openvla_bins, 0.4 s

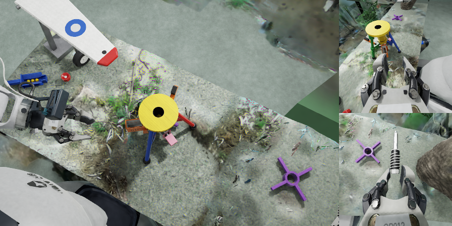R 438 277 787, 32 -39 86, 94 26 -23, 26. L -204 42 807, 93 24 28, -13 93 -34, 38. Camera 956, 0 -34 -94

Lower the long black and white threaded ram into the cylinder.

108 65 102 127 148 40 0 128 128 128 128 128 128 77
